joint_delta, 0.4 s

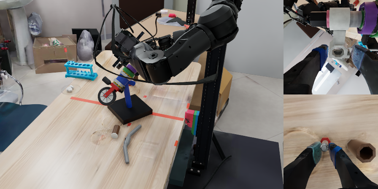R joints 32 18 -32 46 36 -13 -39, 403 -181 43, 49 -2 -87, -5 -100 0, 9. L joints -62 -46 70 94 71 -3 -48, 322 13 270, 17 -78 -61, 49 60 -63, 34. Camera -55 1004 776, 27 -79 -55, -95 -32 0

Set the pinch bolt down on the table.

R430584555761570489411491 L524502460432355488488501
